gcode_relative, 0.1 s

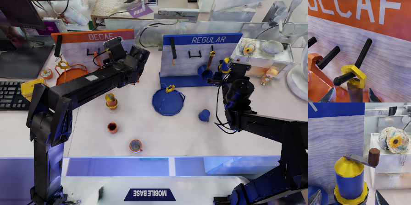R 465 -310 150, 97 -17 -16, -17 -99 0, 54. L 514 164 152, 71 60 -36, 62 -78 -8, 35. Camera 0 -5 716, 48 -2 -88, 1 -100 2

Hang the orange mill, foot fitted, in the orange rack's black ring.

T1 G91 G1 X0.0 Y0.0 Z0.0 A0.0 B0.0 C0.0 S54.9
T2 G91 G1 X-0.4 Y-0.5 Z0.4 A0.0 B0.0 C0.0 S36.1
